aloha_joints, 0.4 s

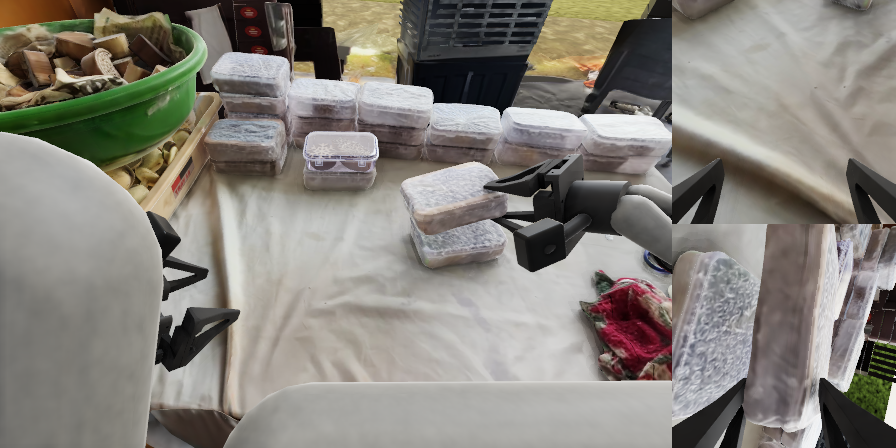R joints -80 92 -98 -130 -24 -10 3, 398 -154 115, 64 59 -48, 36 32 87, 44. L joints -46 127 -90 -142 41 -24 -22, 288 216 63, 56 -63 -54, -75 -67 0, 79. Torso joints 481. Base. Camera 62 60 416, 70 1 -71, 0 -100 -1
[-0.807, 2.212, -1.577, -2.476, 0.711, -0.422, -0.387, 0.87, -1.399, 1.614, -1.714, -2.267, -0.423, -0.167, 0.052, 0.49, 0.481, 0.000, 0.000, 0.000]

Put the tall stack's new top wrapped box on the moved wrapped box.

[-0.807, 2.212, -1.577, -2.476, 0.711, -0.422, -0.387, 0.89, -1.395, 1.621, -1.709, -2.231, -0.444, -0.219, 0.067, 0.00, 0.481, 0.000, 0.000, 0.000]
